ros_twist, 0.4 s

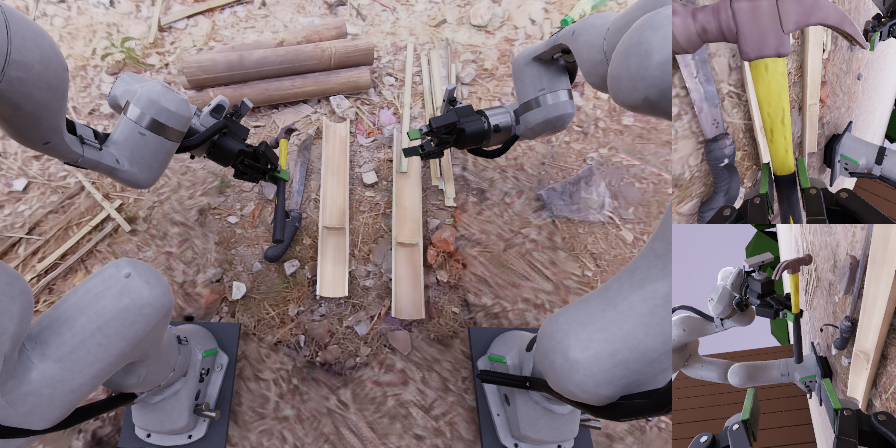R 457 -123 187, -25 97 1, 0 0 -100, 60. L 385 166 154, -16 -76 -63, 4 -65 76, 25. Camera -22 19 858, 39 2 -92, 2 -100 -2

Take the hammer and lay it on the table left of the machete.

right_twist: {linear: {x: 0.011, y: -0.035, z: 0.000}, angular: {x: 0.00, y: 0.00, z: 0.00}}
right_gripper: {position: 0.060}
left_twist: {linear: {x: -0.002, y: 0.141, z: -0.024}, angular: {x: 0.68, y: 0.03, z: 0.03}}
left_gripper: {position: 0.000}
